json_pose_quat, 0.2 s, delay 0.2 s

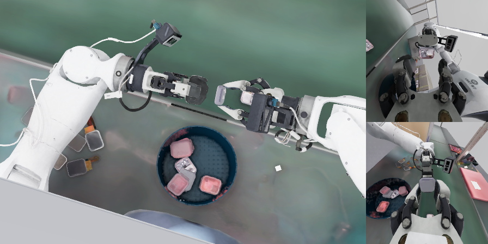R 445 -14 203, -1 98 -21, 96 6 26, 36. L 444 37 188, 3 -99 16, -27 15 95, 63. Camera 183 -7 1225, 18 5 -98, 29 -96 0
{"right": {"position": [0.445, -0.014, 0.203], "rotation": [0.383, -0.469, -0.620, -0.498], "gripper": 0.036}, "left": {"position": [0.444, 0.037, 0.188], "rotation": [0.753, 0.644, -0.078, 0.113], "gripper": 0.063}}

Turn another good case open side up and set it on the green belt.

{"right": {"position": [0.447, -0.015, 0.201], "rotation": [0.383, -0.471, -0.619, -0.498], "gripper": 0.025}, "left": {"position": [0.445, 0.029, 0.190], "rotation": [0.747, 0.649, -0.081, 0.116]}}
